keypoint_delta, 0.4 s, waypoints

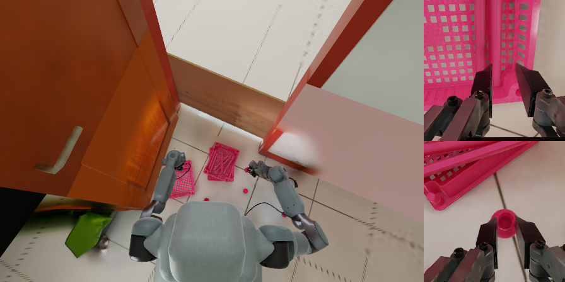R 248 1401 328, -40 87 30, 61 0 79, 18. L -213 1421 357, -1 99 10, -13 -11 99, 23. Camera 1491, 0 93 36, 100 0 0

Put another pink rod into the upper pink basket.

R444478490503499500480499480 L500544499498500505498501496
